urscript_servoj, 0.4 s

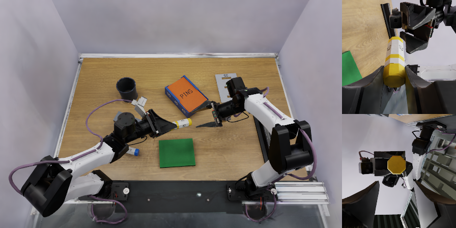R joints 13 91 63 -50 -58 83, 245 -77 192, -10 86 -51, -91 -28 -30, 55. L joints -37 65 22 33 22 -67, 218 24 187, 51 -85 -17, -20 -30 93, 30. Camera -172 17 979, 49 1 -87, 0 -100 -1
servoj([0.2306, 1.5817, 1.0919, -0.8762, -1.0148, 1.4469]) # right
rq_move(91) # right
servoj([-0.6445, 1.1263, 0.3839, 0.5741, 0.3796, -1.1757]) # left
rq_move(166) # left

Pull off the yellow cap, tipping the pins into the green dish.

servoj([0.3152, 1.5752, 1.0238, -0.6474, -0.9869, 1.6278]) # right
rq_move(93) # right
servoj([-0.6419, 1.1247, 0.3882, 0.5649, 0.3731, -1.1695]) # left
rq_move(255) # left
